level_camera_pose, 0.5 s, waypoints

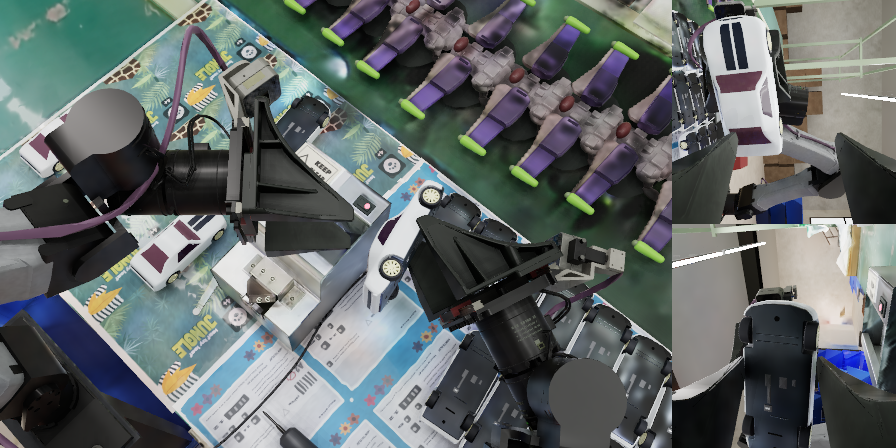R 82 529 217, -43 -17 89, -20 98 9, 54. L 2 488 213, 100 0 0, 0 -100 -8, 73. Camera 758, 0 92 40, 100 0 0
R520632304457483589480598509054 L501622303600500500500400492073

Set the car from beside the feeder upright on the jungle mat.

R521629303455479587475596511036 L501627304600503503503400501074
